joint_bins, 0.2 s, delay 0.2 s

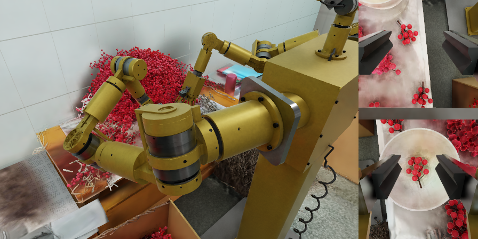R joints -30 96 64 -55 36 94 -37, 456 59 75, 6 40 -91, 99 -14 0, 45. L joints 20 62 -35 -96 -82 95 22, 405 184 96, -5 -41 -91, -99 13 -1, 64. Camera -253 667 767, 61 -52 -60, -65 -76 0

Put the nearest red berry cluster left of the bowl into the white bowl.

130 127 124 129 132 127 130 128 128 128 128 128 128 128 128 184
